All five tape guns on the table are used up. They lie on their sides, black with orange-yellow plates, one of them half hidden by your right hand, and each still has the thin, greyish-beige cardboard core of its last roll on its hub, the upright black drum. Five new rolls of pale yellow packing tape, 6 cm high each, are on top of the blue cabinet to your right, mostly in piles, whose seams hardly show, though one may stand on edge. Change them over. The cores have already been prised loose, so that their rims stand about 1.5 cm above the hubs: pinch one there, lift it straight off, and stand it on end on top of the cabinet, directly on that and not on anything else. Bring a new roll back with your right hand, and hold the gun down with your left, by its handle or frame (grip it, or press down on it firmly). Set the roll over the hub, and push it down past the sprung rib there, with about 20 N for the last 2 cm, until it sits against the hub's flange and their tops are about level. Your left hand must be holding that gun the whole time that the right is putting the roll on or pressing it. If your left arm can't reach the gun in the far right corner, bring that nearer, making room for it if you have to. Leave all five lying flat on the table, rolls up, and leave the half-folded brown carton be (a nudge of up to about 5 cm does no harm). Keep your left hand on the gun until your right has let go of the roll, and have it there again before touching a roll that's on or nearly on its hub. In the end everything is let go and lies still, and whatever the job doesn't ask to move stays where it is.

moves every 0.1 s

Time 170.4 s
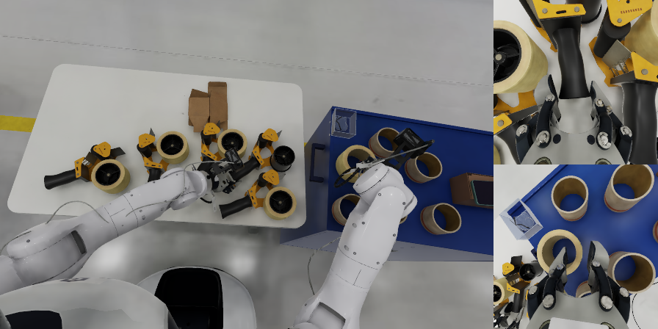C571 R607679311546575548567506426036e549661215 L506727322567565536546502411055e407654255

hold
hold
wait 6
R499515501
R499528502
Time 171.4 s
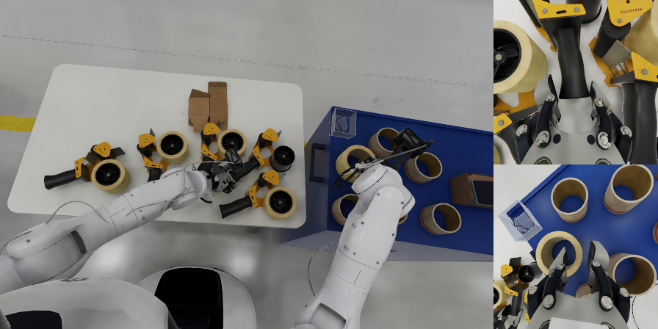C571 R608681312547574548567506426036e549661214 L506727322567565536546502411055e407654255

R497525500
R498521499
R500520500
R498519499
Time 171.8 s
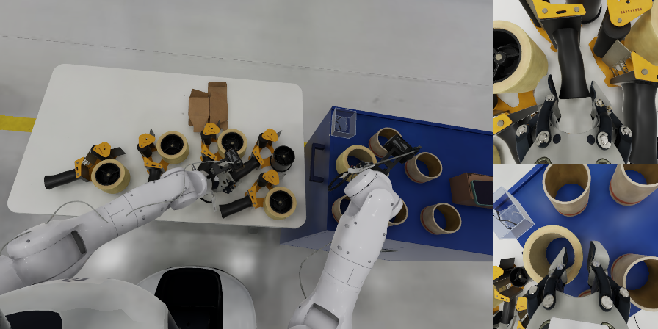C571 R608690312547574548567506426036e546663213 L506727322567565536546502411055e407654255

R498509499500499501465
R499502500500499500465
R500501499500500500477e503498498
R500500500500500500486
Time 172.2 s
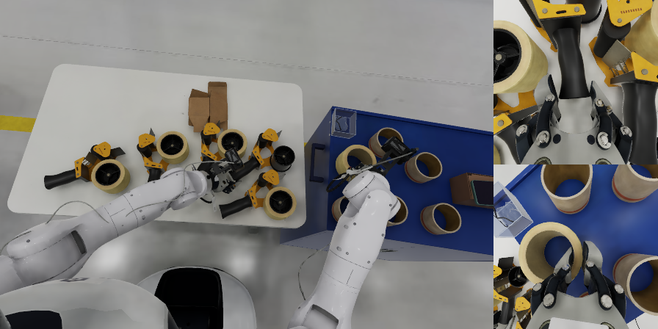C571 R607691312546574549568506427015e546663212 L506727322567565536546502411055e407654255

R500500500500500500486
R500500500500500500486
R500493500
R500486500
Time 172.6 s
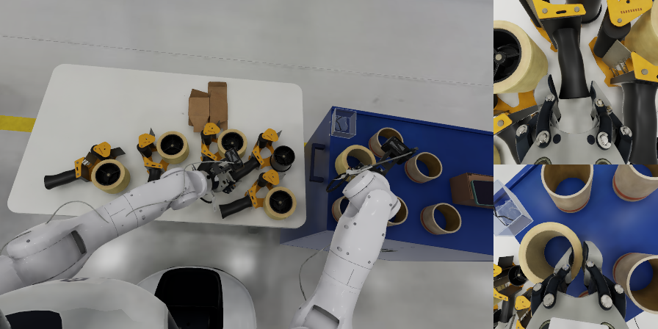C571 R607691312545575548568506427015e546663212 L506727322567565536546502411055e407654255

R501479501
R503475501
R502484501
R502492501
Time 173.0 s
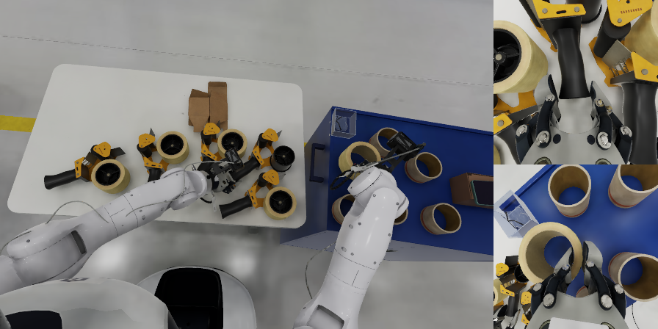C571 R607685312546575548568506427015e548661213 L506727322567565536546502411055e407654255

R501497501
R501497501
R501497501
R501498501
hold
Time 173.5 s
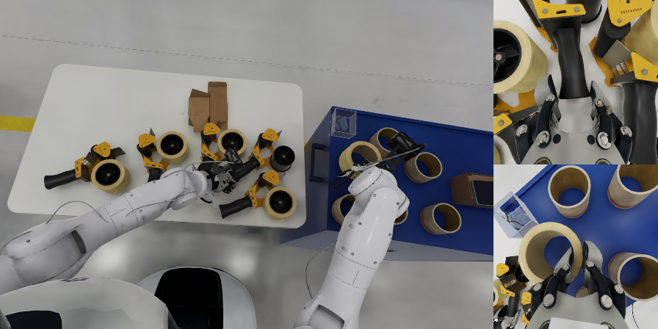C571 R607684312546574548568506427015e549661213 L506727322567565536546502411055e407654255

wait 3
R486495504500494500490
R472490508499488501490
R474491508499489501490
R474497509499489500490
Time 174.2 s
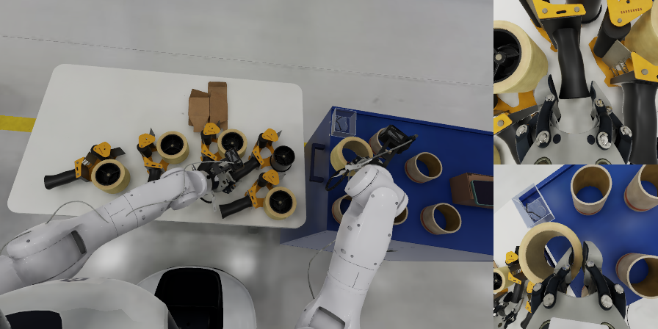C571 R599681316539575554577506436015e549661212 L506727322567565536546502411055e407654255

R469501511499487499490e507495496
R466502512499487500490e508494496
R469506513498488499490
R468509515499488499490
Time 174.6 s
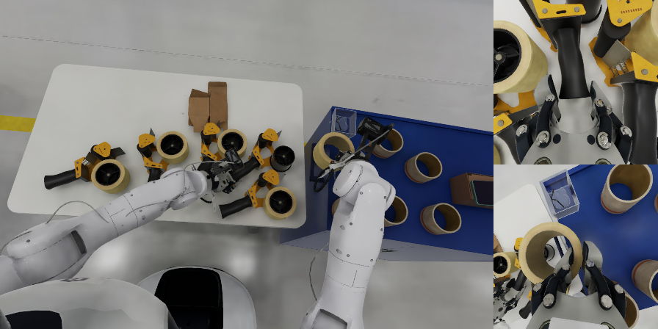C571 R586682322529575559587505450015e551659212 L506727322567565536546502411055e407654255

R467511516499487500490
R479507510499492500490
R480510510500493500490
R475513514500490500490e502498503
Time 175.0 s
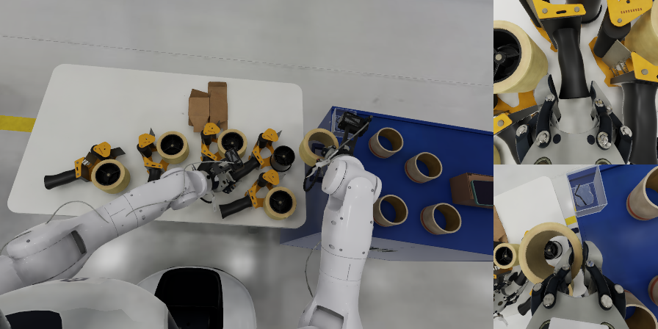C571 R577685328521575562593505462015e551660214 L506727322567565536546502411055e407654255

R468518516499488500490e502498506
R482511510499492499490
R483515509500492500490
R481520511500491500490
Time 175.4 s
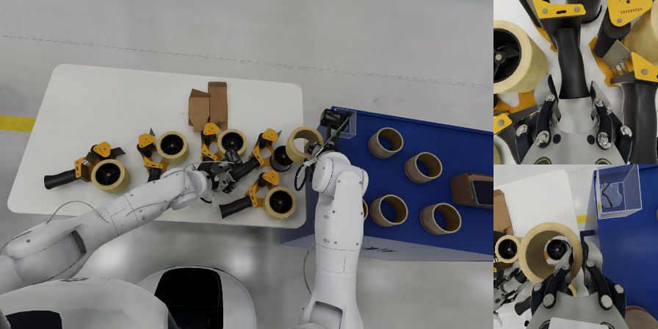C571 R568691333514575565597504475015e551659216 L506727322567565536546502411055e407654255

R477524510499491500490
R482518508499493500490
R489517505500495500490
R494516503500496500490
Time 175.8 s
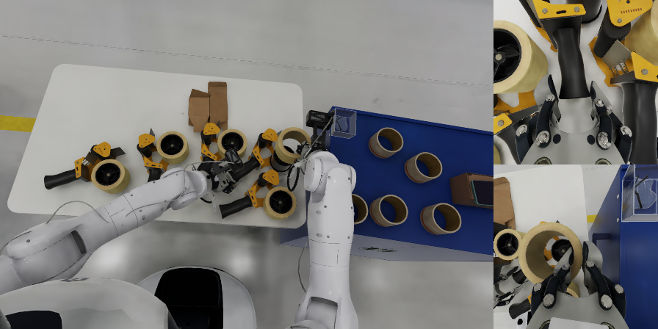C571 R563697337508575566599504484015e549660217 L506727322567565536546502411055e407654255

R496517501
R496514500499498500490
R496511500
R497509501500498500490
